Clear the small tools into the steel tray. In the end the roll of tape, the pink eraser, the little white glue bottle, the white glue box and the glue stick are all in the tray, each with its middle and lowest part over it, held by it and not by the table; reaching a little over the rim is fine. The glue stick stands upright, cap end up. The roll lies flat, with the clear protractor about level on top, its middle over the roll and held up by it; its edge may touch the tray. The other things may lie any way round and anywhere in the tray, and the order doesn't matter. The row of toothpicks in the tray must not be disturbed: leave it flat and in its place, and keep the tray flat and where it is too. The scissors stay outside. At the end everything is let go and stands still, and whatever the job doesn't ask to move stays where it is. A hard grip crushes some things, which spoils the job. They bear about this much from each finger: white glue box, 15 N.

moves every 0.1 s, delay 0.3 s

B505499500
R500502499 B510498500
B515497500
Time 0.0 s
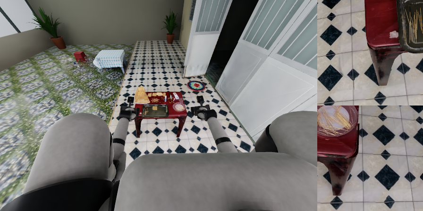C546 R582653388510564577598480504089e576602270 L446653384487565575598519500089e458602267

B518496500
B519495500
B519495500
B519495500
B519495500
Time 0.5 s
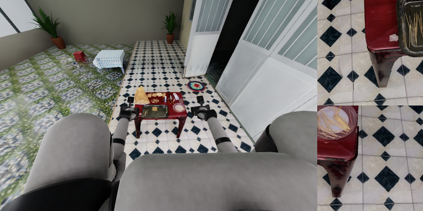C546 R581653389510564577598480503089e575602270 L445654385488565575598519500089e457602268

B519495501
B519495501
B518495500
B518495500
B518495500
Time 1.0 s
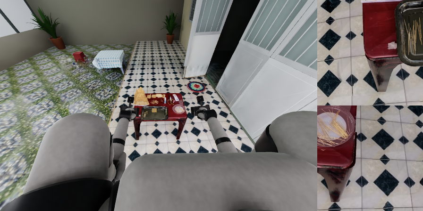C546 R586653391511564576598480502089e578602272 L450653389489565575598519498089e460602272

B519495500
B519495500
B519495500
B519495500
B519495500
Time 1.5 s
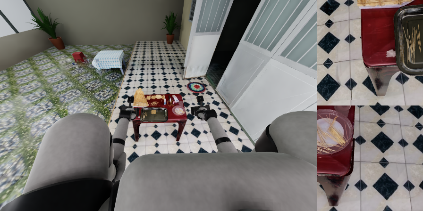C547 R581654388511564576598480502089e574603269 L445654385489565575598519498089e456603268

B519495500
B519495500
B519495500
B519495500
B519495500
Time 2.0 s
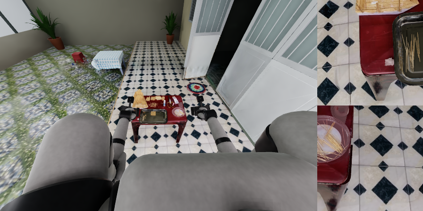C546 R582653389511564576598480502089e575603270 L446654386489565575598519498089e457602269

B519495500
B519495501
B519495501
B519495500
B519495500
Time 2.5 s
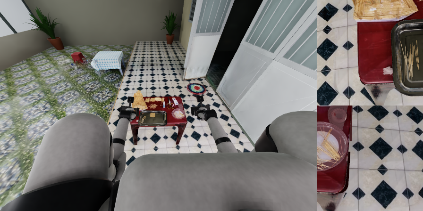C546 R581654388510564576598480503089e574603269 L445654385488565575598519499089e456603268

B519495500
B519495500
B518495500
B518495500
B518495500
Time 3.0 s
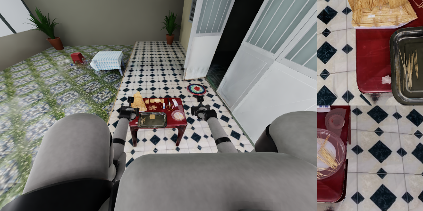C546 R583648388511564576598480503089e575597269 L447649386488565575598519499089e457597268

B519495500
B519495501
B519495501
B519495500
B519495500
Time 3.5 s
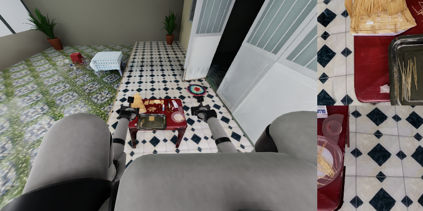C546 R579652390510564577598480504089e573601271 L443653386488565575598519500089e455601269

B519495500
B519495500
B519495500
B519495500
B519495501
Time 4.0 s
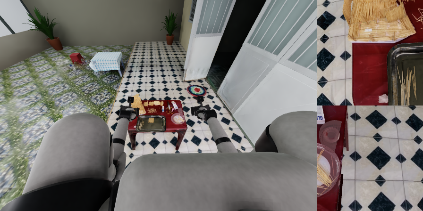C546 R583656388510564577598480503089e577605269 L447656384488565575598519499089e459605267

B519495500
B519495500
B519495500
B519495500
B519495501
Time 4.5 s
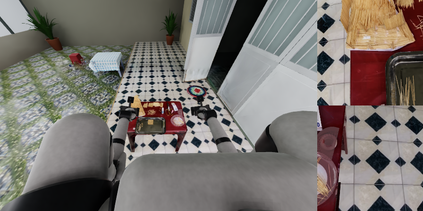C546 R580653388510564577598480503089e574602270 L444653385488565575598519499089e456602267

B519495501
B519496500
B519496500
B518495500
B518495500
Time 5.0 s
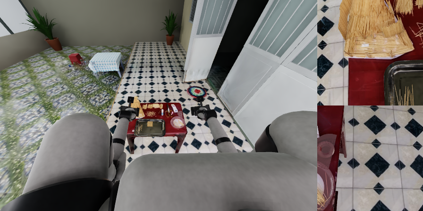C546 R580653389510564577598480503089e574602270 L444653386488565575598519499089e456602268

B518495500
B519495500
B519495500
B519495501
B519495501
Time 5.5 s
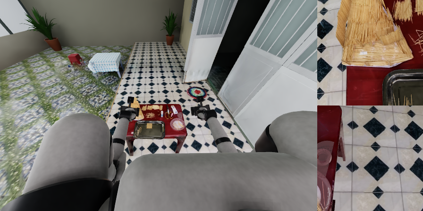C547 R582655388510564577598480503089e576605269 L446656384488565575598519500089e458604267

B519495500
B519495500
B519495500
B519495500
B519495500
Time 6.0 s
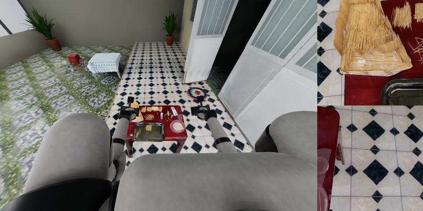C547 R581656387509564577598480504089e576605268 L445656382487565574598519500089e458604265

B519495500
B519495500
B519495500
B519495501
B519495500
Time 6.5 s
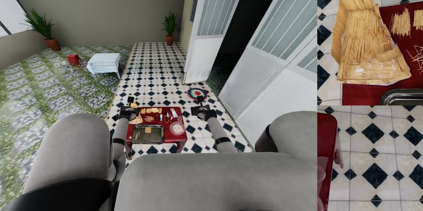C546 R580654392511564576598480502089e573603273 L444654390489565575598519498089e455603272

B519495500
B519495501
B519495500
B519495500
B518495500
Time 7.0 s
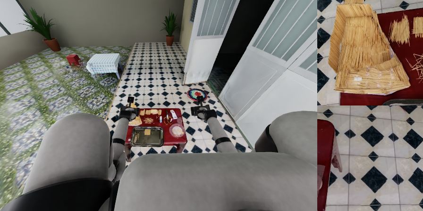C547 R584654386510564576598480503089e577604267 L448655383488565575598519499089e459603266

B518495500
B518495500
B519495500
B519495501
B519495501
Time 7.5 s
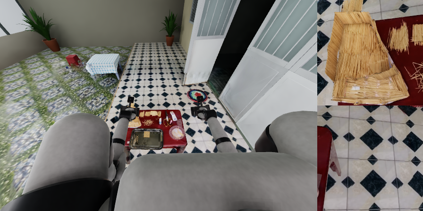C546 R581653390511564576598480502089e574602271 L445653387488565575598519499089e456602270

B519495500
B519495500
B519495500
B519495500
B519495501
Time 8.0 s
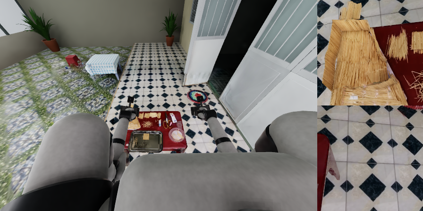C547 R581656388510564577598480503089e575605269 L445657385488565575598519499089e457605267

B519496501
B519496500
B519495500
B519495500
B519495500
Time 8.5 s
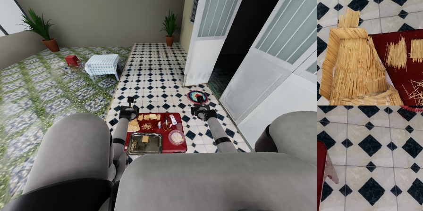C547 R581655386511564576598480503089e574605267 L445656383488565575598519499089e456604266

B519495500
B519495500
B519495500
B519495501
B519495501
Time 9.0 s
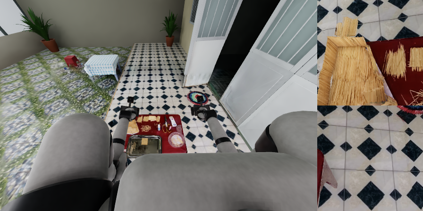C546 R582655388511564576598480503089e575604269 L446655385488565575598519499089e457604267

B518495500
B518495500
B518495500
B519495500
B519495500
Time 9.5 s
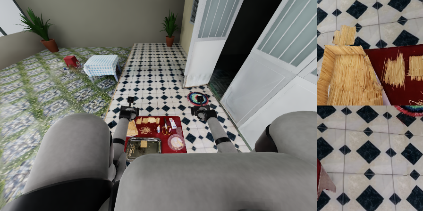C546 R583652388511564576598480503089e576601270 L447652386488565575598519499089e458601268

B519495501
B514496500
B509497500
B505498500
hold
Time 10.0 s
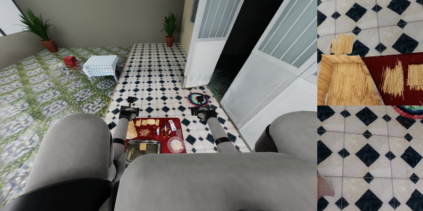C546 R580655387509564577598480504089e575604268 L444655382487565574598519500089e457604265

hold
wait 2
R499501500500498500500 L502503501500502500500
R497502499499495501500 L504505502500505499500
R492506497498489502500 L509511505499510499500
R488508495498485502500 L511513508499514499500
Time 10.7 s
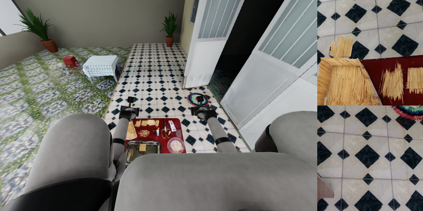C546 R580655387509564577598480504089e575604268 L444656382487565574598519500089e456604265

R486509494498482502466 L516515511499518499462
R487509494497481502466 L514517511498519499462
R486511493497480502479 L514517511498519499475
R487511494497481502500 L515516512498519499500
R488511494496481501500 L517515512498519499500
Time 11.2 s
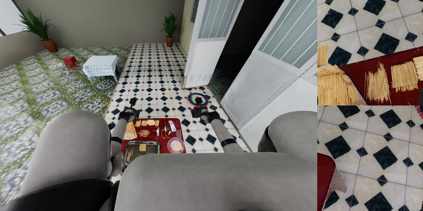C546 R575659385490566574595484527066e581602266 L449663385505567574597515479066e453600269

R488511494496480501500 L517515512498519499500
R489510494496480501500 L513509517500517500500
R495506496498489500500 L516505511500512498500
R494506496498489500500 L529501509499513497500e530499521
R493504497499491500500 L530505508499512496500
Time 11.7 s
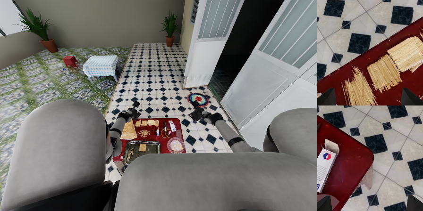C546 R567664381465569564582490556054e588598268 L454673388527571565586512451049e453592281

R493507497498488500500 L525514505499511498500
R495507499498492500500 L508514506499509499500
R491510497498488501500 L510514506499511501500
R492507498499491501500 L505511508500509500500
R491509497498488500500 L509514505499511501500
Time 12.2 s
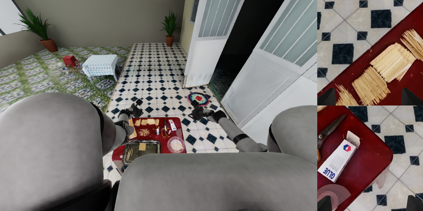C547 R560659378455571554571492570054e586591269 L456670393541571557575509434049e457583293

R493508498498492500500 L505514506499510499500
R491509498498488500500 L510515504499511501500
R494507498499491500500 L507513505499508500500
R497505500500496500500 L503510506499506498500
R495507498499493500500 L507511505500508500500
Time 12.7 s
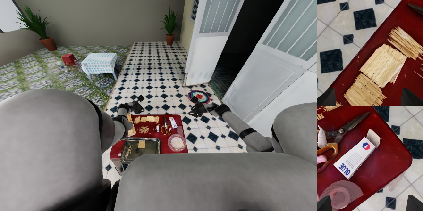C546 R562649378445573541557497582054e598586273 L468662398551573546561507421049e462580299

R495508498499493500500 L507511505500508500500
R499504501500496500500 L502510504499505499500
R494507497499492500500 L506512503500508502500
R494507497498493500500 L505511504499507501500
R497503501500497500500 L504509504499506499500
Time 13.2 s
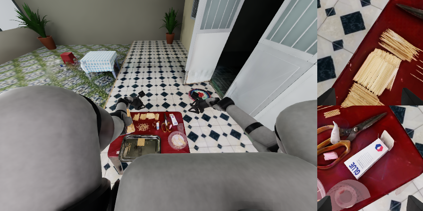C546 R556642375440573533546498589054e600584273 L467657396557572540553505415049e460579298

R498503500500497500500 L506511504499507501500
R498505499 L505511505499507500500
R499504500500497500500 L506513503500507501500
R499502501 L505511503499506500500
R500502501 L502508504499505499500
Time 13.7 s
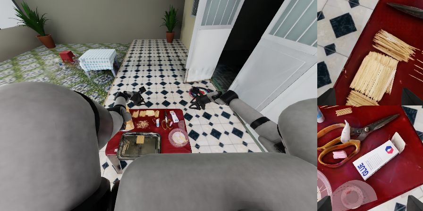C546 R558629375438574527540500592054e606576275 L474645400561573531542504409049e462572303

R499503500 L503507506499506499500
R498503500 L505510504500506501500
R499502499 L503510503499506500500
L506509503499506500500
L503506505500504500500
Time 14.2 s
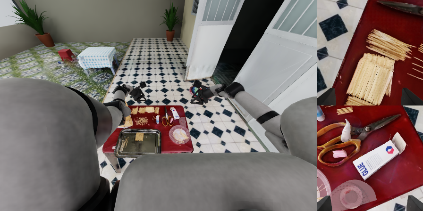C546 R557616378438574526538500592054e608570278 L474634403563574524534502406049e462565307

L504507505500505500500
L504508503499505500500
R500496500 L505510503499506500500
R499496500 L503507503499504499500
R499497499 L503508503499504499500
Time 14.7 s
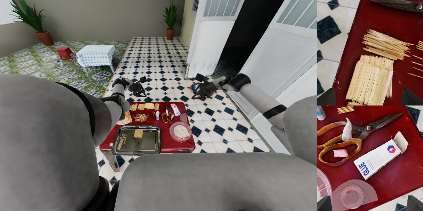C547 R554614371438574526539500592054e605575271 L473634398565574517524501403049e458570303

R499497498 L504508504499505500500
R500496499 L503507503499503500500
R500496500 L502506502
R499496499 L500504502
R499495498 L500502501
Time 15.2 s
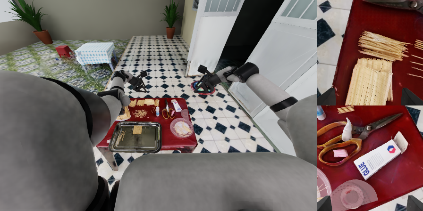C546 R557597369437574526538500592054e611564272 L477618397566574513519500402049e462560302

R499493499
R501494501
R500496500
hold
hold
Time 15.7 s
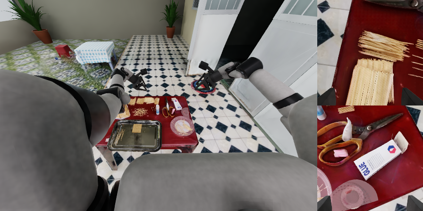C547 R554593374437574525537500593054e610563278 L474616402566574512519500402049e460560307

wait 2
L498501501501500500500e499502499
L491501503501497501500e497506498
L481502506502494502500e493512495
L472503508504491503500e489517493
L466507508504489503500e485524489
L465508505504488503500e483527486
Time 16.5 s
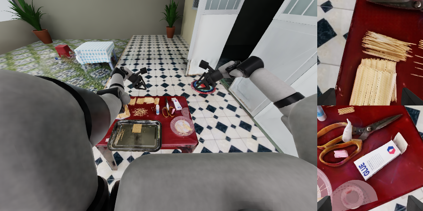C547 R554592374437574525537500593054e610563278 L473615403565574515521501402049e459561306

L466507503505488504500e482529483
L472509499505489505500e481529479
L480511493504490504500e481529476
L491512487504492503500e481529473
L501514481503494502500e482529470
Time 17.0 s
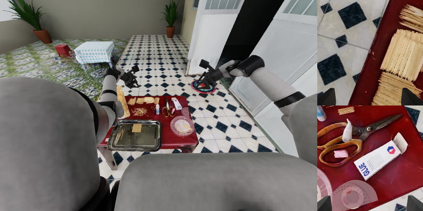C547 R554591374437574525537500593054e610562278 L457613407556576533539511409049e452571300

L513519474501496500500e483526468
L523522467e484524466
L531524460497500499500e485522465
L537525454496502497500e486519466
L540524451495503496500e487516466
